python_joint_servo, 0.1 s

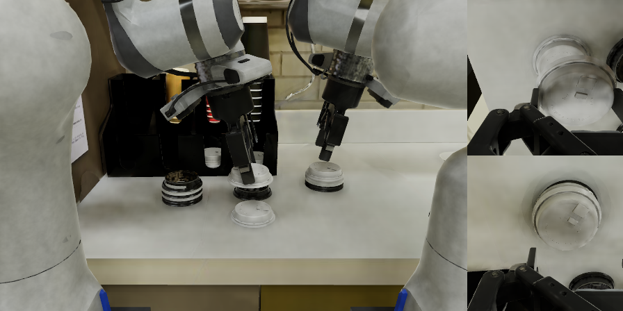R joints -8 6 13 -146 28 154 -106, 460 -166 78, 5 24 -97, -99 11 -2, 87. L joints -43 -6 9 -160 -32 157 89, 326 -6 86, -2 -24 -97, 100 -8 0, 75. Camera -322 14 352, 94 1 -34, 1 -100 -1
right.servo_j([-0.135, 0.100, 0.224, -2.552, 0.494, 2.681, -1.845])
right.gripper.move(0.087)
left.servo_j([-0.758, -0.105, 0.161, -2.791, -0.565, 2.747, 1.548])
left.gripper.move(0.075)

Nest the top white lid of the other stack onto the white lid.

right.servo_j([-0.152, 0.163, 0.208, -2.508, 0.477, 2.667, -1.879])
right.gripper.move(0.088)
left.servo_j([-0.799, -0.041, 0.150, -2.790, -0.676, 2.798, 1.616])
left.gripper.move(0.036)
